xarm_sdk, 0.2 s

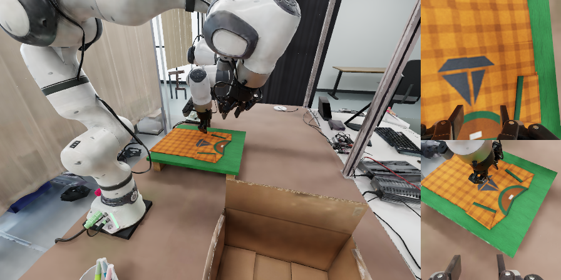R 374 -337 420, -32 47 -82, 83 55 0, 44. L 206 -50 213, -2 44 -90, 14 89 43, 45. Camera 456 -922 649, -22 84 -49, 97 25 0
right.set_servo_cartesian([374.2, -336.7, 420.5, -179.8, -34.7, 123.3])
right.set_gripper_position(425)
left.set_servo_cartesian([205.7, -50.2, 212.6, 154.3, -4.7, 173.4])
left.set_gripper_position(432)

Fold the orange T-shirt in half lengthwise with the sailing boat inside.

right.set_servo_cartesian([372.5, -336.6, 421.1, -179.8, -34.6, 122.9])
right.set_gripper_position(421)
left.set_servo_cartesian([185.6, -93.9, 200.6, 163.3, -8.6, 177.9])
left.set_gripper_position(428)
